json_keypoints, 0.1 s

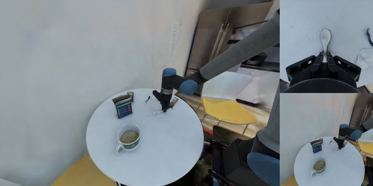R 478 -87 22, 0 0 -100, 79 -62 0, 12. Camera 347 435 516, 45 -70 -56, -85 -52 -4
{"arm": {"points": [478.1, -87.4, 141.6, 465.5, -77.6, 21.6, 490.3, -97.0, 21.6]}}

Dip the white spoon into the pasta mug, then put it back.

{"arm": {"points": [479.9, -76.0, 165.1, 471.1, -70.3, 45.1, 487.1, -82.8, 45.0]}}
